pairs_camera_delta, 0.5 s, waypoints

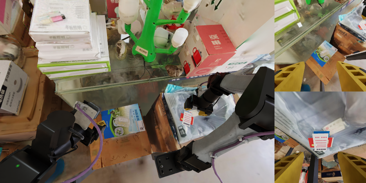R 301 103 711, -17 57 80, 94 33 -3, 65. L -158 96 488, 30 -28 91, 84 52 -12, 61. Camera 615, 12 -40 -91

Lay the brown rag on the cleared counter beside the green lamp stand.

R: position x=-15 y=-34 z=-20 rotation rx=+23.1 ry=+3.1 rz=-5.3 grip=+6 | L: position x=+0 y=+0 z=+0 grip=+1
